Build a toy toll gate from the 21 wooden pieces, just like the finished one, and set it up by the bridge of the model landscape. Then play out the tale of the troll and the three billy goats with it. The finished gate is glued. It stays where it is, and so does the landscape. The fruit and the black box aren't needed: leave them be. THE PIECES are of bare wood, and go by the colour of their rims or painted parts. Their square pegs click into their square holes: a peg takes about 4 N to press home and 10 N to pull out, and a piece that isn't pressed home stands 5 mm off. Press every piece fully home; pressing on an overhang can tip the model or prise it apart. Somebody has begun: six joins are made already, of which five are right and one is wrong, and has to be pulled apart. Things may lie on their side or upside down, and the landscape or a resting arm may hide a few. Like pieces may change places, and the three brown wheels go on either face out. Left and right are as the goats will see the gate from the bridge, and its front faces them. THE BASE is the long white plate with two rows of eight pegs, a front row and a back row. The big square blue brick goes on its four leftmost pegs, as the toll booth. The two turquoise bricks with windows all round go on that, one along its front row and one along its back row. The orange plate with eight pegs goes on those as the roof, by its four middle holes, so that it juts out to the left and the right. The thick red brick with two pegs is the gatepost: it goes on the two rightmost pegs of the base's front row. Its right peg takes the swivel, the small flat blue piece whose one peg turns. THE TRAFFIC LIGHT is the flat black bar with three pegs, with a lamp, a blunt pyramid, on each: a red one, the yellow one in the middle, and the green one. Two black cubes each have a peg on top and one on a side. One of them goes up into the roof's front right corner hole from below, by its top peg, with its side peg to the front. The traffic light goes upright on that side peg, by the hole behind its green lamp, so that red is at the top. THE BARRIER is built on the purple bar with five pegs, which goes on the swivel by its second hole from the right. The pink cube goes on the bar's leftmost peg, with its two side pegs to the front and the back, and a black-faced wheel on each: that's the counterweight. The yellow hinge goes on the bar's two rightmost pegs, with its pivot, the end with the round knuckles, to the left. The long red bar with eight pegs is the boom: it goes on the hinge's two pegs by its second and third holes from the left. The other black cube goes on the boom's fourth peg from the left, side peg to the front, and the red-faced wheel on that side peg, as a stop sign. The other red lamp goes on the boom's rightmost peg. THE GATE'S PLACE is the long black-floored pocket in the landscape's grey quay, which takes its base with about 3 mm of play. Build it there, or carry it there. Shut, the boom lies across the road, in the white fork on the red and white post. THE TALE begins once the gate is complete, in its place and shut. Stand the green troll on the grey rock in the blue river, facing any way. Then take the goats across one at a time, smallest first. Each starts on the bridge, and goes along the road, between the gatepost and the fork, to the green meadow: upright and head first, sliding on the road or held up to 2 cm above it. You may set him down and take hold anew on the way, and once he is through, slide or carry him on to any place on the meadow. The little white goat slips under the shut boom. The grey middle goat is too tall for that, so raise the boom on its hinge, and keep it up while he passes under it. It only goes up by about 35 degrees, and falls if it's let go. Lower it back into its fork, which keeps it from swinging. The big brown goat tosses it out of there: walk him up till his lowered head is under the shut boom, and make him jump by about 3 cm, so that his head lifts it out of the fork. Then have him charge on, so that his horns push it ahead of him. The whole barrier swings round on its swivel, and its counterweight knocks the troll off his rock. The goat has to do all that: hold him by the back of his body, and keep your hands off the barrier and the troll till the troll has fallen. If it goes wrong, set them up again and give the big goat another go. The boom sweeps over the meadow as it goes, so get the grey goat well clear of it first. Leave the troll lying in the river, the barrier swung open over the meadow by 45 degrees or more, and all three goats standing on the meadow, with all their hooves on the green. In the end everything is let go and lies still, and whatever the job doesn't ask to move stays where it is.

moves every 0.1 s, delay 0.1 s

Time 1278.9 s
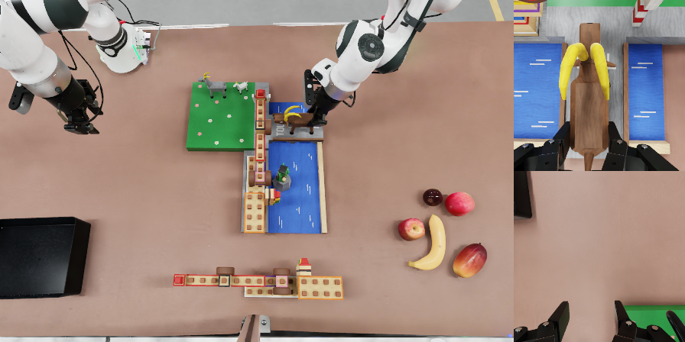C571 R393682344500600500501500600053e360593459 L544738377474597500501500600043e613595445

hold
hold
hold
hold
hold
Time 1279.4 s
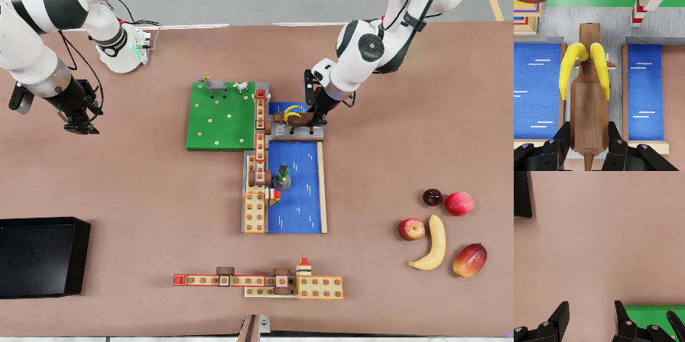C571 R393682344500600500501500600053e360593459 L544738377474597501501500600043e613595445

hold
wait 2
L501495497500500495490
L501491495500501491490
L501486492499501487490
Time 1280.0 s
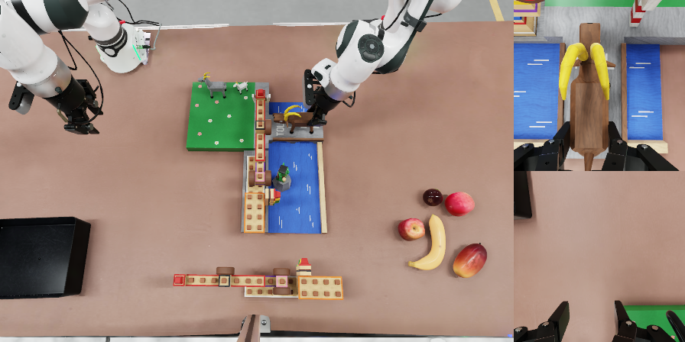C571 R393682344500600500501500600053e360593459 L544738377475597502502499600043e613595445

L501483489498500485490
L501486489497499489490
L500490490497498493490
L493495493497498496490
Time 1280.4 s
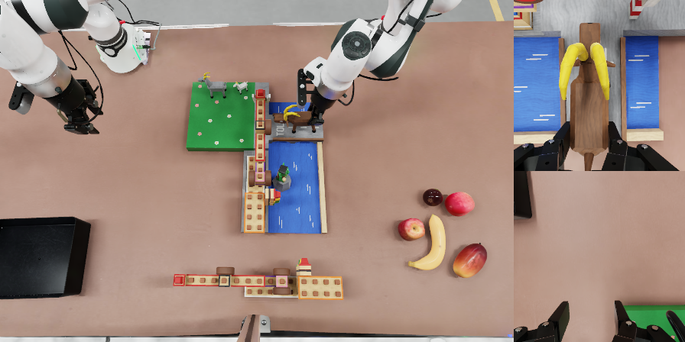C571 R393682344500600500501500600053e360593459 L544735376486599504504497600043e613595445

L487498495497498497490
L480499495497499497490
L476498495497499497490
L481498494497499497490
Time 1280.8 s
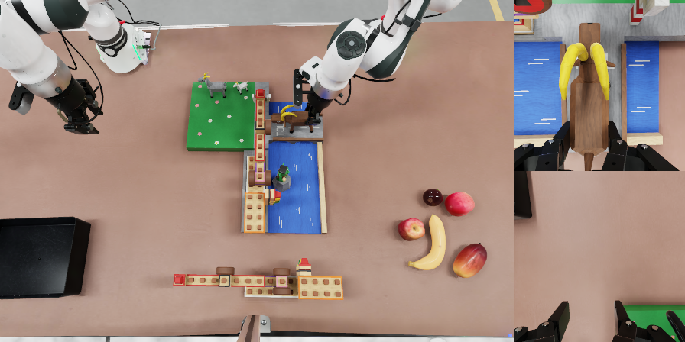C571 R393682344500600500501500600053e360593459 L540734376487599504504497600043e611595444

L482498494497499497490
L484498495497499497490
L485497496497498498490
L486496496496498498490
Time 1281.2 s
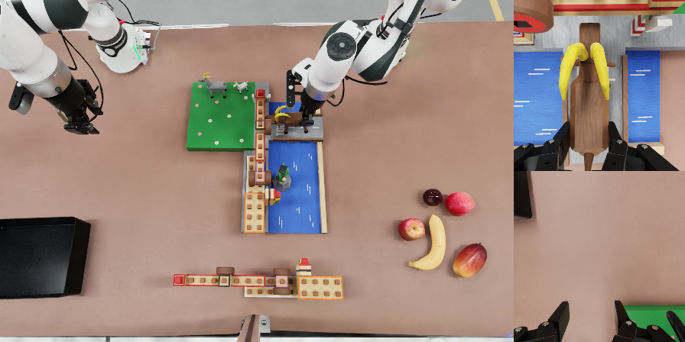C571 R393682344500600500501500600053e360593459 L536735376487599504504496600043e609596442

L487496497496499498490
L487496497496499498490
L487496496496499498490
L487497496497499498490
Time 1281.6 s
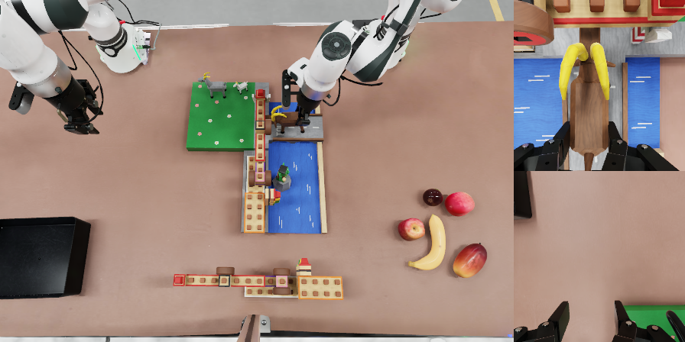C571 R393682344500600500501500600053e360593459 L533735376487599504504497600043e608597441

L490497496497499498490
L492497496497498498490
L494497496497498498490
L496496497496498498490
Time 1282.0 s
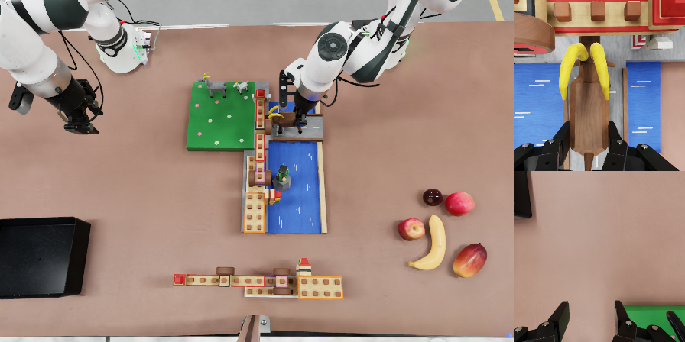C571 R393682344500600500501500600053e360593459 L531735376487599504504496600043e607597440

L496496497496499498490
L496496497496499498490
L496496498497499498490
L497497498498498499490
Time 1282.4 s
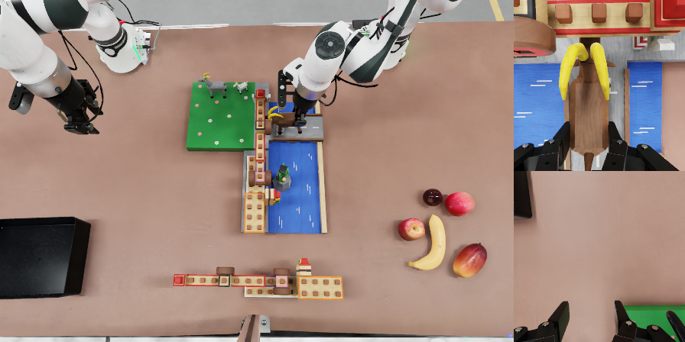C571 R393682344500600500501500600053e360593459 L531735375488599503504498600043e607597440

L499498498
hold
L502500499
hold
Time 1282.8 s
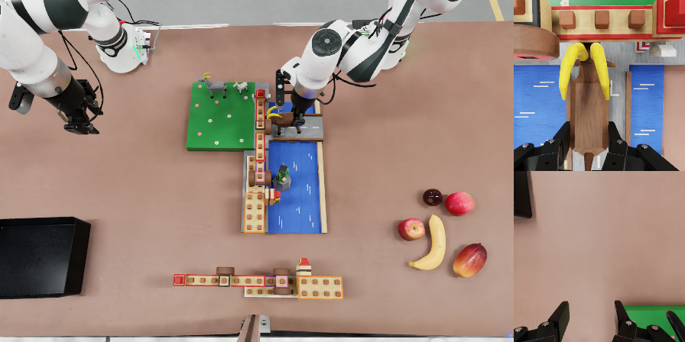C571 R393682344500600500501500600053e360593459 L530734375489599501502499600043e607597441

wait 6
L502492500
L502483500
L501477500
L502471500
L502476501
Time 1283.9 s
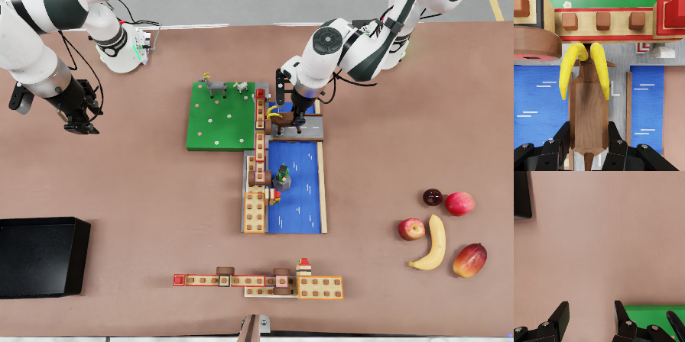C571 R393682344500600500501500600053e360593459 L530732374489599501502499600043e607597441

L502482502
L502488502
L502492502
L502493502
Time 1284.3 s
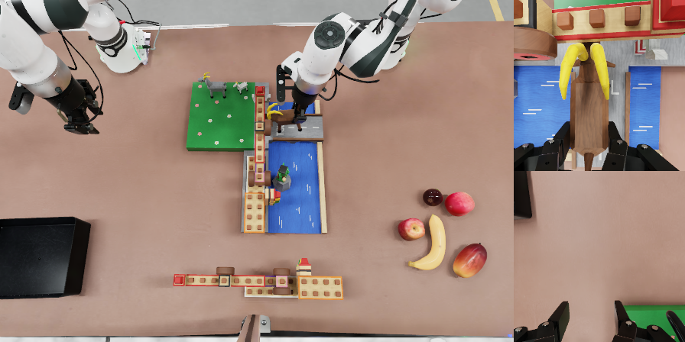C571 R393682344500600500501500600053e360593459 L530728374489599501502500600043e609596443

L501493502
L501493501
L500494501
L500496500
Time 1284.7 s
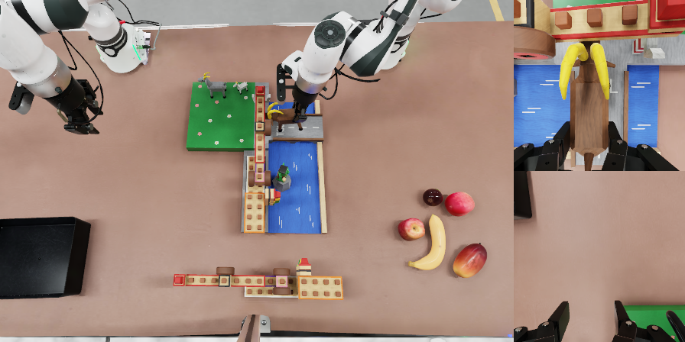C571 R393682344500600500501500600053e360593459 L530727375489599501502499600043e610596444

hold
hold
hold
hold
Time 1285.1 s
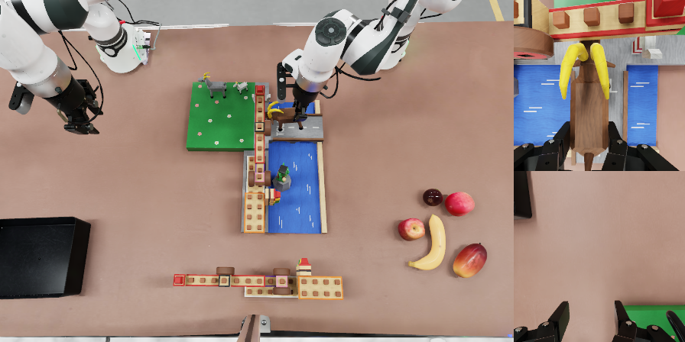C571 R393682344500600500501500600053e360593459 L530726375489599501502499600043e610595444

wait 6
L492502500
L485502500500500502490
L475503500
L466505500
L459511501500498505490
L457516501500497507490
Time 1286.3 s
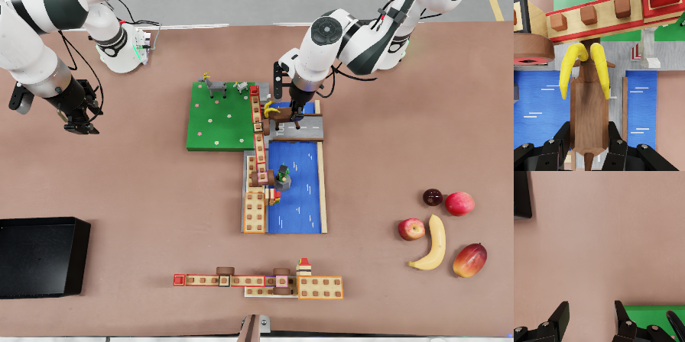C571 R393682344500600500501500600053e360593459 L526726375488599501502500600043e609596443

L458522504500491509490
L460525507501485510490
L461524510501480511490
L461522512500478512490
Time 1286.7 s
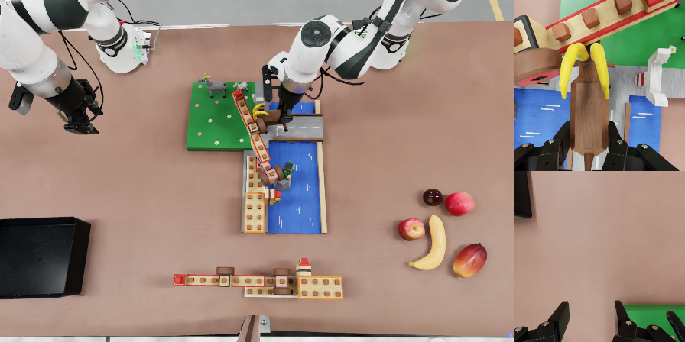C571 R393682344500600500501500600053e360593459 L516730375482598498494501600043e604598440

L462517514500476511490
L463513515500475509490
L464508516500475506490
L465505515500476504490
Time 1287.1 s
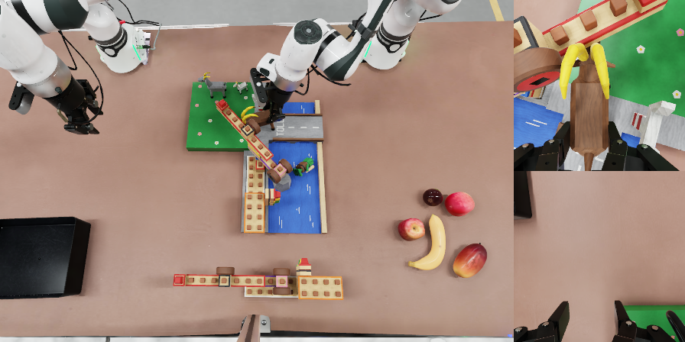C571 R393682344500600500501500600053e360593459 L506735378475596492471500596043e599600438

L465503513499482502490
L463503510499488502490
L463503510499493501490
L463505510499497501490
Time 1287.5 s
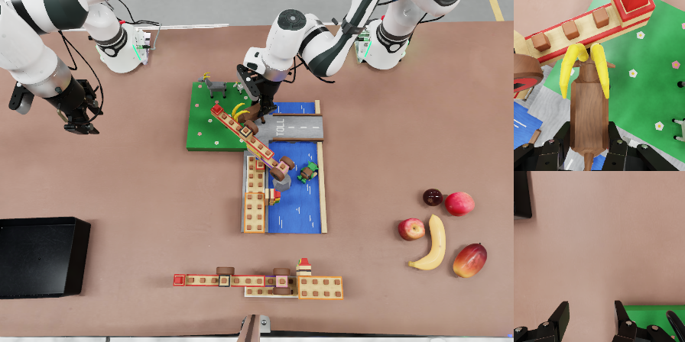C571 R393682344500600500501500600053e360593459 L497734384475596487454500589043e595601439

L500500500500500500490
L500500500
L505501499
L505501499
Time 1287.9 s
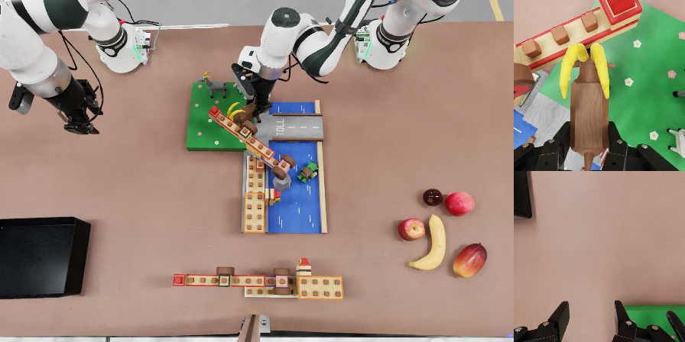C571 R393682344500600500501500600053e360593459 L494734384475596486452500588043e593602439

L504500501
L503500502
L503500502
L496502501499501501490
L490503500
L481504503
L473505506
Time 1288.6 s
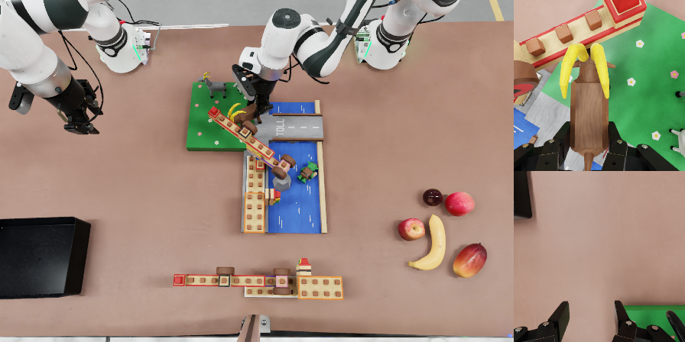C571 R393682344500600500501500600053e360593459 L494734383475596486452500588043e593602439

L467506510
L467507512
L472508511
L477508509
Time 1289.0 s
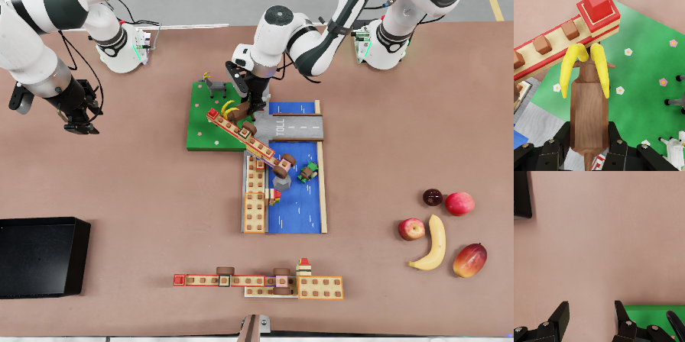C571 R393682344500600500501500600053e360593459 L488734386473595486454500589043e591603438

L481507507
L484506505
L487505504
L490507502
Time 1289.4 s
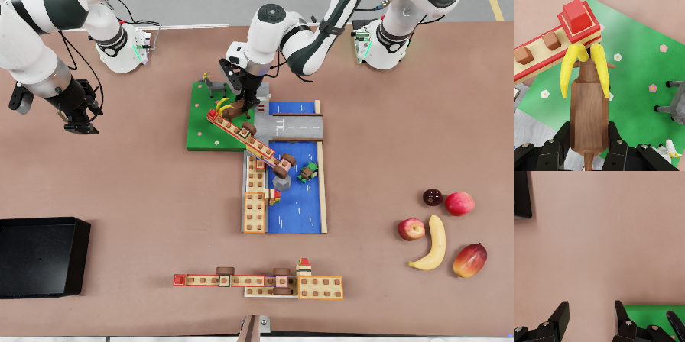C571 R393682344500600500501500600053e360593459 L484735389473595487454500589043e588605438

L492510500
L493511499
L493512499
L493512499
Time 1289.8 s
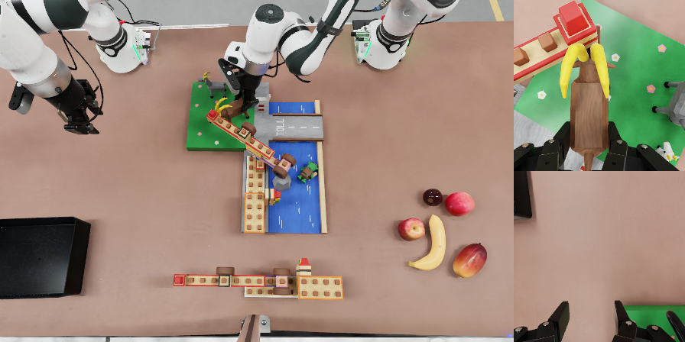C571 R393682344500600500501500600053e360593459 L483736389474596487454500589043e588605438

L493511499
L493509499
L493508498
L492507498
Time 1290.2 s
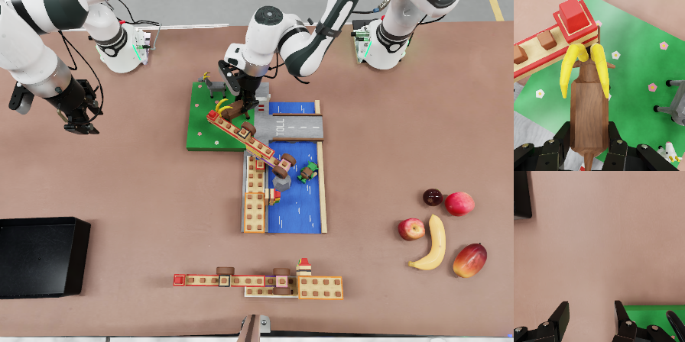C571 R393682344500600500501500600053e360593459 L484737389474596487454500589043e587606438

L492506498
L492506498
L493506498
L493506499
L495505499
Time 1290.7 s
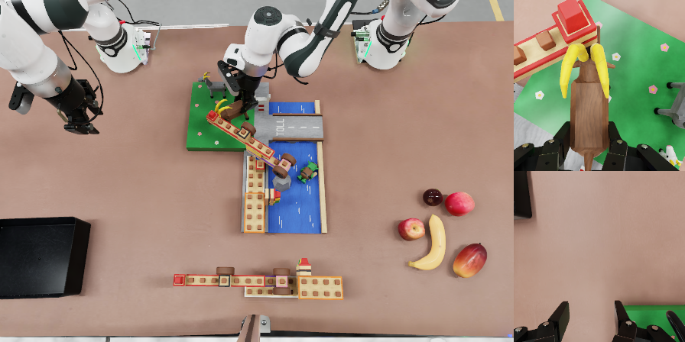C571 R393682344500600500501500600053e360593459 L482738389474596486453500588043e586606438

L497503499
L500502499
L501502500
L502502500
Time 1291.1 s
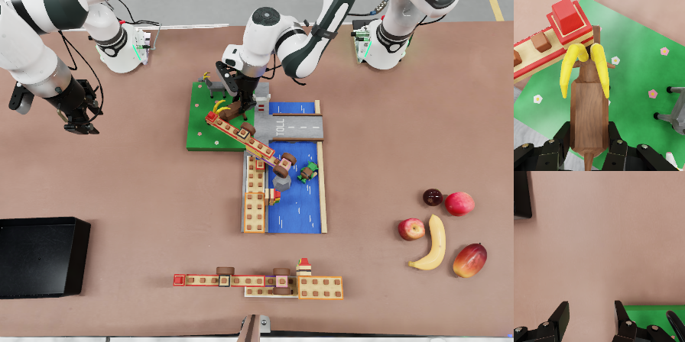C571 R393682344500600500501500600053e360593459 L481738389474595486453500588043e585607438

L502502500
L502502500
L502502500
L502502500
L502502500
L502502500
L502502500
L502501501
L503501501500501500490
L503501501500501500529
L503501501500501500529
L503501501500501500529
L503500501500501500521
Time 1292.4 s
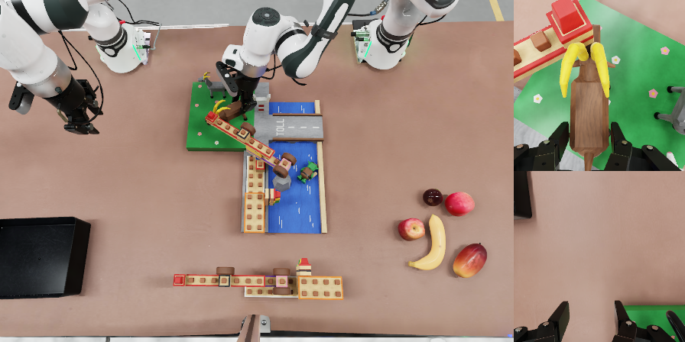C571 R393682344500600500501500600053e360593459 L482739389474595486453500588056e585607437

L502496501500501500510
L501493501
L501493500
L501493500
L501493501
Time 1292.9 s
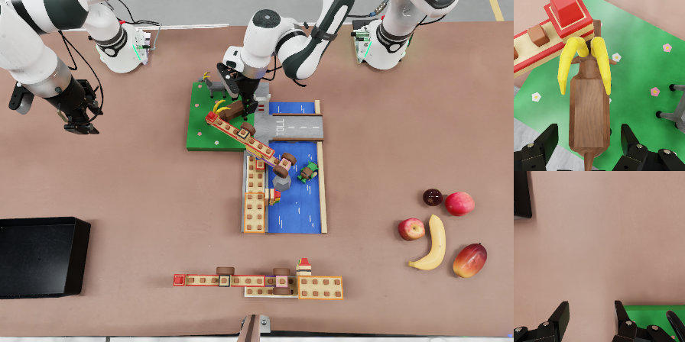C571 R393682344500600500501500600053e360593459 L482740389474595486453500588072e584607437

L501494501
L501496502
L502499503
L506491504
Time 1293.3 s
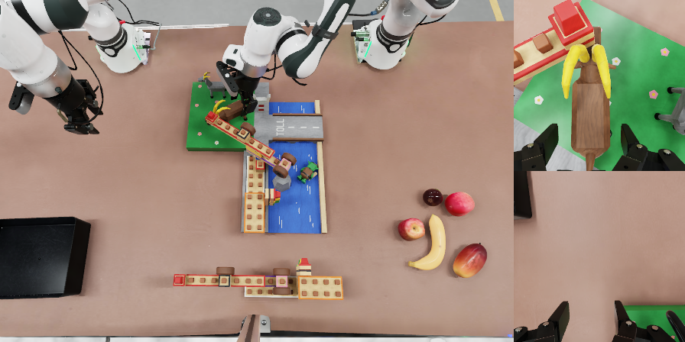C571 R393682344500600500501500600053e360593459 L481738389473595485453500588072e585606438

L509481506
L511470506
L513463507
L517462505
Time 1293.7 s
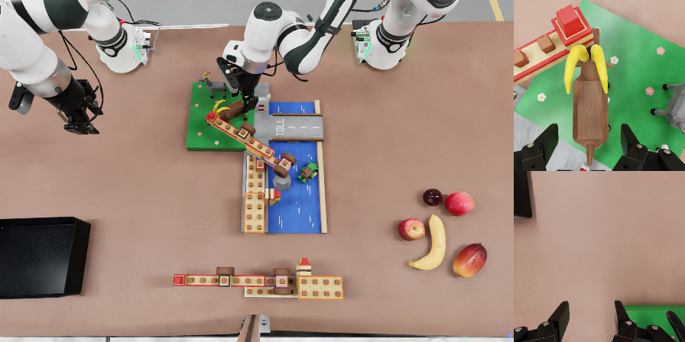C571 R393682344500600500501500600053e360593459 L483733390474595486454501589072e588604439

L520463504
L531465498503494502500
L540467493505489505500
L545472489507485506500
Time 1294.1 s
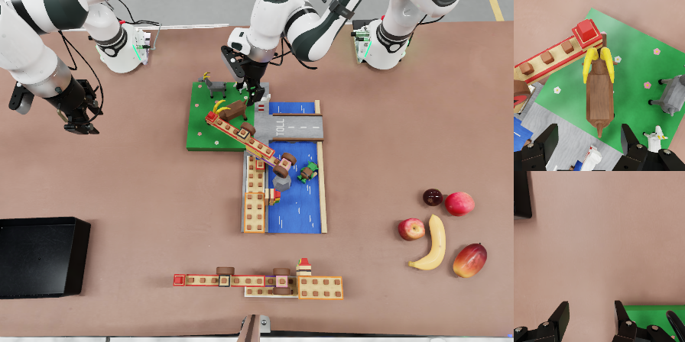C571 R393682344500600500501500600053e360593459 L489722389474595484452501588072e598599444

L548476488507483507500
L544480489507484507500
L542483488507483507500
L540485486508482508500
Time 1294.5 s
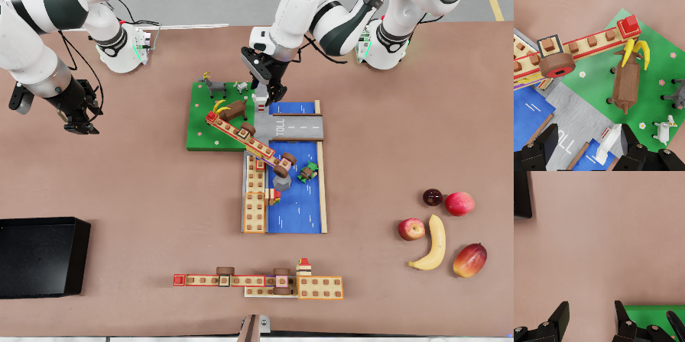C571 R393682344500600500501500600053e360593459 L503715384471595485440495579072e609595448

L534487487507484508500
L535487485508483508500
L535487484508482509500
L530488486507484508500
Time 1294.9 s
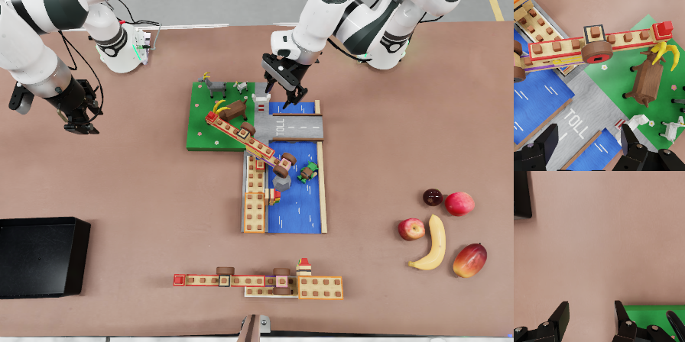C571 R393682344500600500501500600053e360593459 L515712379469594485428487568072e617593452

L532488486507484508500
L533487485508483509500
L528488487508485508500
L531487486508484508500
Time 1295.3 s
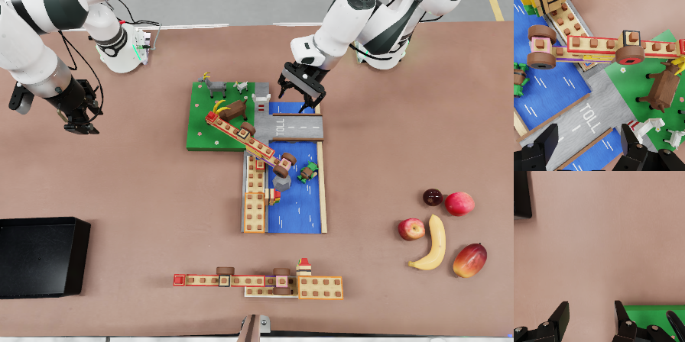C571 R393682344500600500501500600053e360593459 L527709372465593485418478553072e624593456

L533486485509483509500
L529486487508484509500
L531486485508484509500
L532485485509484509500
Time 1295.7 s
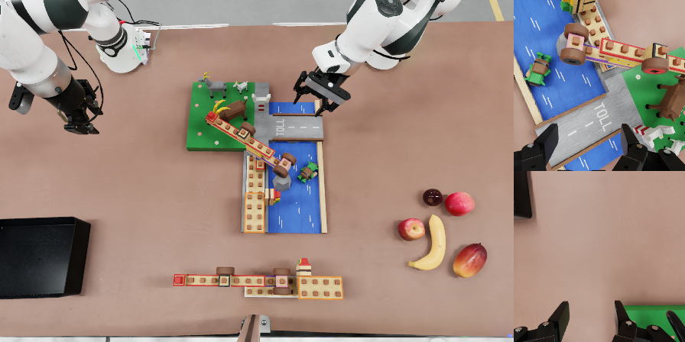C571 R393682344500600500501500600053e360593459 L536707368463592486413472541072e628593458

L530486485509484509500
L530485484508485509500
L527486485508486509500
L522487488507487508500
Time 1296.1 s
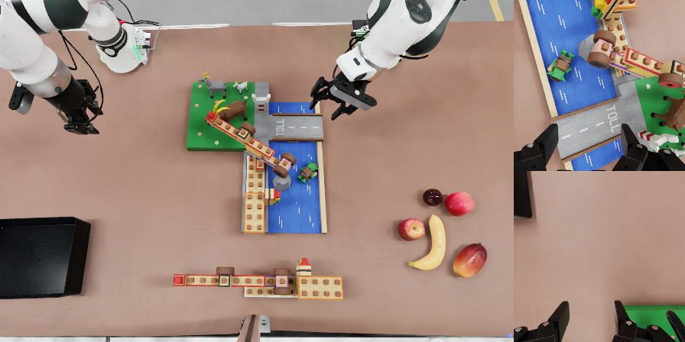C571 R393682344500600500501500600053e360593459 L548705363461591486410465527072e633593461

L517488490506489507500
L512489492505491507500e513502502
L508490493505492506500e511502500
L506490494504493506500
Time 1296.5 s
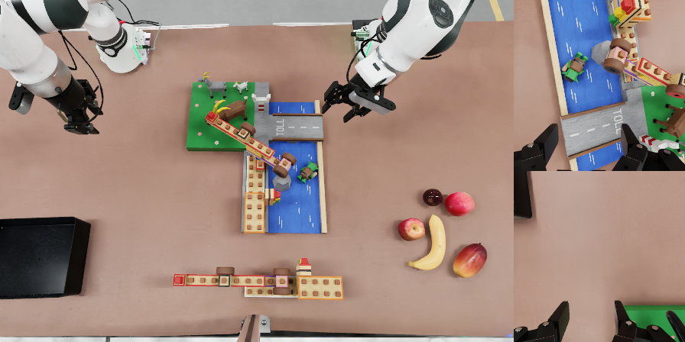C571 R393682344500600500501500600053e360593459 L555703359459590486409462518072e636593462

L502491496504494506500
L500490496504494505500
L500491496504494505500
L500490495503494505500
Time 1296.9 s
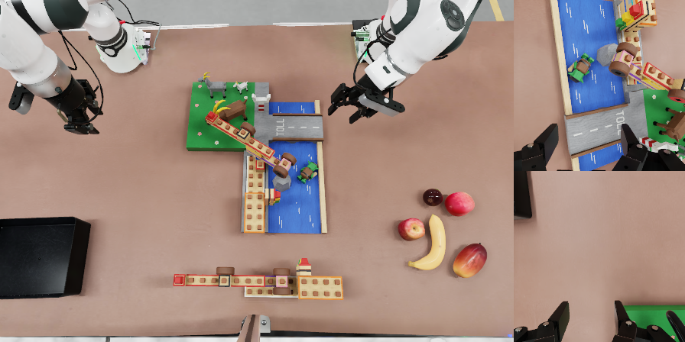C571 R393682344500600500501500600053e360593459 L559703358458590487410460514072e638594463

L500490495503494505500
L498491496503495505500
L496491497503495504500
L494492497503496504500
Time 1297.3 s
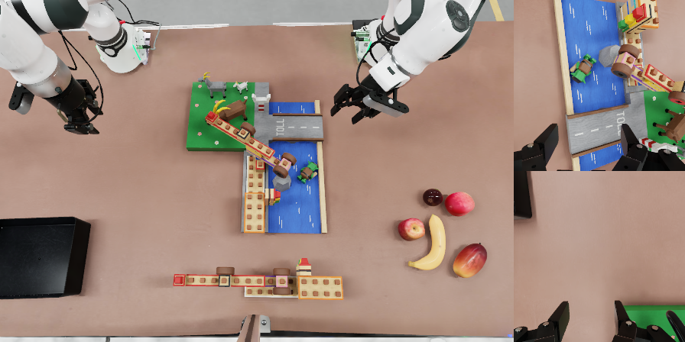C571 R393682344500600500501500600053e360593459 L561702357457589487410459512072e638594463

L494492497502496504500
L494492497502496504500
L494492496502496504500
L493492497502496504500
